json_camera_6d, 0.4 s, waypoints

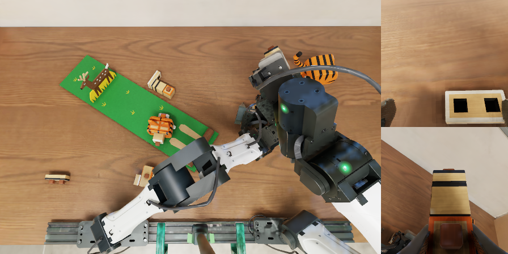R 193 -107 499, 11 -74 67, 77 -36 -53, 31. L 221 -65 803, 9 -62 78, 99 14 -1, 91. Camera 784, 0 -33 -95
{"right": {"position": [0.193, -0.107, 0.499], "rotation": [-0.633, -0.571, -0.524, 0.766, -0.364, -0.529], "gripper": 0.031}, "left": {"position": [0.221, -0.065, 0.803], "rotation": [0.102, -0.772, -0.628, 0.991, 0.136, -0.007], "gripper": 0.091}}

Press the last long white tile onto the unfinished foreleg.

{"right": {"position": [0.194, -0.110, 0.493], "rotation": [-0.626, -0.569, -0.533, 0.771, -0.351, -0.532], "gripper": 0.000}, "left": {"position": [0.246, -0.038, 0.811], "rotation": [0.076, -0.755, -0.652, 0.992, 0.123, -0.027], "gripper": 0.091}}
